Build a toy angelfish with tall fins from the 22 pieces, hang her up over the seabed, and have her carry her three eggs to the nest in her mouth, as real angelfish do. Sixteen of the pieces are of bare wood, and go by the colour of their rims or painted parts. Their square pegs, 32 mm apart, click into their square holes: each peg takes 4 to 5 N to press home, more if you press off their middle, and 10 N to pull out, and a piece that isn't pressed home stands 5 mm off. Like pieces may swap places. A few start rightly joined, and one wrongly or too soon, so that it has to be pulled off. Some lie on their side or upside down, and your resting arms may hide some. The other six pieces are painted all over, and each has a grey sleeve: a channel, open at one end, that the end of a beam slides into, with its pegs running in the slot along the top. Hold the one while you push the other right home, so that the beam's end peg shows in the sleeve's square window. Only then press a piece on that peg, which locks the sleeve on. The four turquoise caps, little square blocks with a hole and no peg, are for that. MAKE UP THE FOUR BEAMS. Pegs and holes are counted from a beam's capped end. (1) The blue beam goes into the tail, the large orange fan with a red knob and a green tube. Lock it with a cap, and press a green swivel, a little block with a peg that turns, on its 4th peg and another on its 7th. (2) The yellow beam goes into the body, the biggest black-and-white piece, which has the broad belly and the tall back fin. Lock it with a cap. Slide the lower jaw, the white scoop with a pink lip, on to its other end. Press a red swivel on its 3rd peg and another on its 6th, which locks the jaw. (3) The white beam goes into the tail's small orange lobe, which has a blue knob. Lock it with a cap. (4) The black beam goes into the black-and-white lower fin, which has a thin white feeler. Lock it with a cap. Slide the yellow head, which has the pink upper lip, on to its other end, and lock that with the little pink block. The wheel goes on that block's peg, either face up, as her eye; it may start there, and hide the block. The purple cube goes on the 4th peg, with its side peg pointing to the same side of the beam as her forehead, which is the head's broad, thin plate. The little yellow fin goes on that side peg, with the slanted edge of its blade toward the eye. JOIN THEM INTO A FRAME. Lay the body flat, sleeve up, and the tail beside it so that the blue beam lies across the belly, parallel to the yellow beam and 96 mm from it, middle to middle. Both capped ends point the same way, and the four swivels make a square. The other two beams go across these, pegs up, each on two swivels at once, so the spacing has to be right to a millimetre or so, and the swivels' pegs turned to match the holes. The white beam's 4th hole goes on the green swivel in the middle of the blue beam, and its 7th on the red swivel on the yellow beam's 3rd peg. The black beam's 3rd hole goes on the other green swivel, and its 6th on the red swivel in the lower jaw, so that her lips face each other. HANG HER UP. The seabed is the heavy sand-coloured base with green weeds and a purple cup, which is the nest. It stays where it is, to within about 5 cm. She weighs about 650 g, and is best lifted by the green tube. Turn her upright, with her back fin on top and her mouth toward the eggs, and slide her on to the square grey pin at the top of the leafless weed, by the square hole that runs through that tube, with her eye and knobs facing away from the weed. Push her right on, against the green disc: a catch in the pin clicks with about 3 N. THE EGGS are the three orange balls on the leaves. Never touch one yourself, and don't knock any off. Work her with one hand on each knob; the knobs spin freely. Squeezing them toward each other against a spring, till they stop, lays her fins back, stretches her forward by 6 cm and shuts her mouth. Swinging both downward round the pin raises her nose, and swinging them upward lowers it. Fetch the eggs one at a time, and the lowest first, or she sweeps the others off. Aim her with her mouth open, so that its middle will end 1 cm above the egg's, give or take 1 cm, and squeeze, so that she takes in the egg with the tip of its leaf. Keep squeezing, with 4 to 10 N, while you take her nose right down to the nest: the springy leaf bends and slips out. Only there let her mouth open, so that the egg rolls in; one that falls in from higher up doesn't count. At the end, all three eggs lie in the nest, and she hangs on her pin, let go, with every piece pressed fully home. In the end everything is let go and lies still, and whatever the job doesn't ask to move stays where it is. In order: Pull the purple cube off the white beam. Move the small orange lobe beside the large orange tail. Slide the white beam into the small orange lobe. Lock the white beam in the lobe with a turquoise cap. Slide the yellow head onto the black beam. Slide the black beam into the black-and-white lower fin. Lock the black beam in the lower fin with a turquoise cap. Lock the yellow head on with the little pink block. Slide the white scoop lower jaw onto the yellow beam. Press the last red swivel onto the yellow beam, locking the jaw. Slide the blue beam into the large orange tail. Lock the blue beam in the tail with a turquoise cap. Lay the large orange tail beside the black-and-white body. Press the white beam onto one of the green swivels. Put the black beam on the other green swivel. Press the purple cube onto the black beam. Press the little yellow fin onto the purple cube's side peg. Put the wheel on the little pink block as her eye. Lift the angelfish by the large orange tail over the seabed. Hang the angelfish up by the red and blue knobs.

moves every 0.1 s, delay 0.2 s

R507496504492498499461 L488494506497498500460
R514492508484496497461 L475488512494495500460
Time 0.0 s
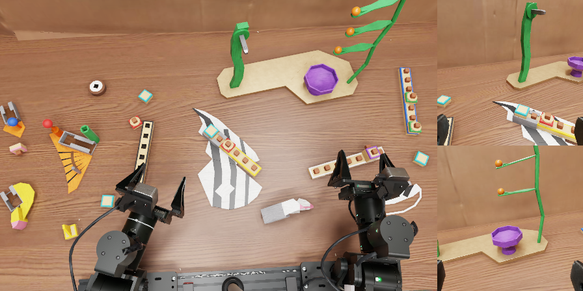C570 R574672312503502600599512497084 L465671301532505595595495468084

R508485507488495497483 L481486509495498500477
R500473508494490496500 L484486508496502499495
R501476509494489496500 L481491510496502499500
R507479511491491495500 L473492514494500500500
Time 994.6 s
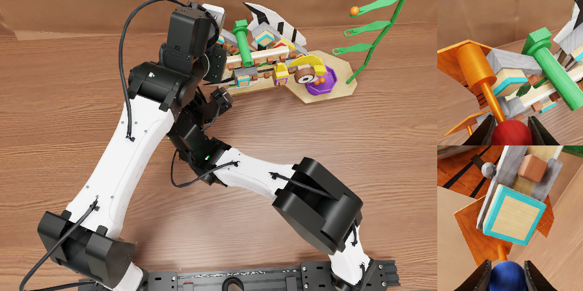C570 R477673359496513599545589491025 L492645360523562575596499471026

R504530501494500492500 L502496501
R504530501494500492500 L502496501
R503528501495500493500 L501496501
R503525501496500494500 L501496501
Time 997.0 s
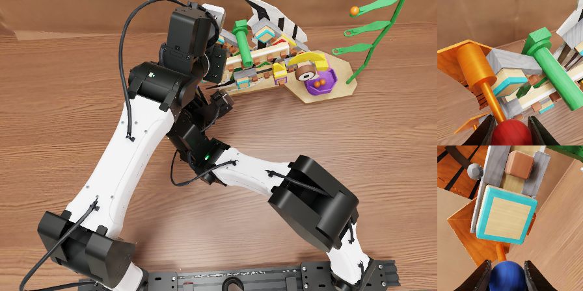C570 R478679359498517599550586487025 L492645360523562575596499471026

R499503499 L501497501
R499501499 L501497501
L501497501
L501497501
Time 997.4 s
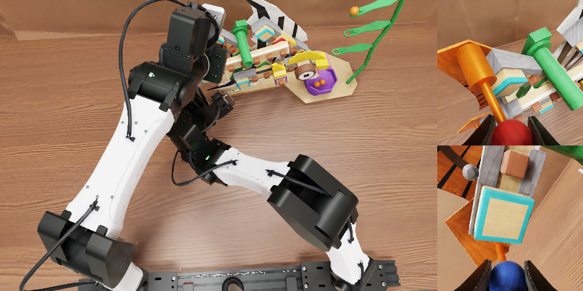C570 R478680359498517598551585486025 L492645360523562575596499471026

L501497501
L501497501
L501497501
L501497501
R502508500 L501498501500500500500
R505515501 L500498501
R508521502 L500499501499500501500
R509522502
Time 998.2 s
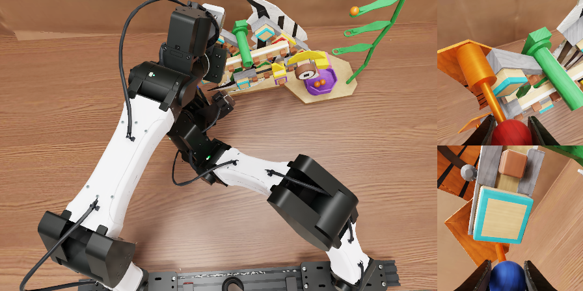C570 R479682359497518598551585486025 L492645360523562575596499471026

R511521502 L500499500498500501500
R512520502 L499500500
R513519502 L499500500498500500500
R514518503
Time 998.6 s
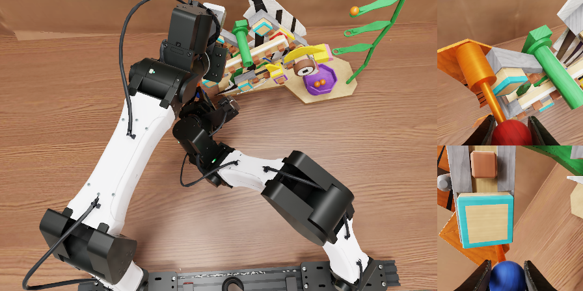C570 R483689360497518598551585486025 L492645360522564574596500471026

R515516503 L497504500497500501500
R516514503 L494507499495500502500
R516511503 L492511499495500502500
R517510503 L490514498495500501500
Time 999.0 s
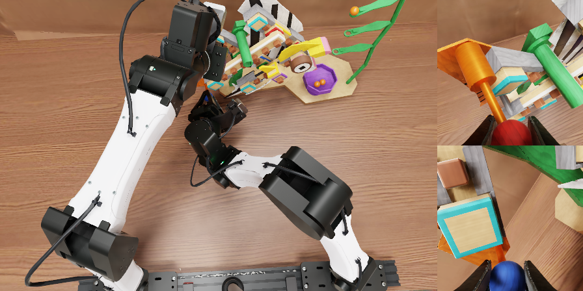C570 R489695361496518598550585486025 L491645360522566572596500471026

R519510504 L489517498495500502500
R520509504 L490521496494501502500
R524510505500503498500 L488524496493500503500
R528511506500504497500 L487528496492500503500
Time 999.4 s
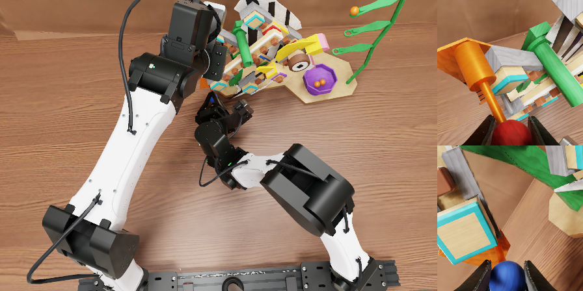C570 R491697361493517598549586488025 L491645360522566572596499471026

R530510506500505497500 L487530495492500503500
R531510507500505497500 L487531495492500503500
R532509507500506498500 L488532495491500503500
R531507507500505498500 L489532495491500503500
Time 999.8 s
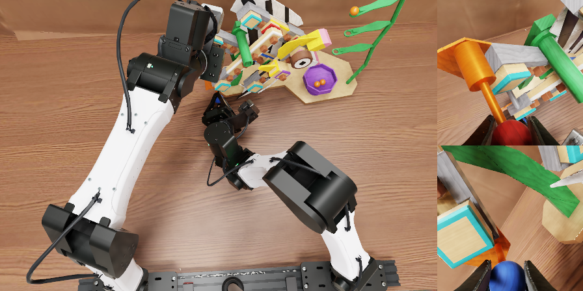C570 R496699362492518598550586489025 L490648360522568570596500471026

R527504506500505498500 L490535495492500503500
R524501505500506498500 L490538495493500503500
R519499504500506498500 L491535495494500502500
R510495501501504499500 L492533495495500502500
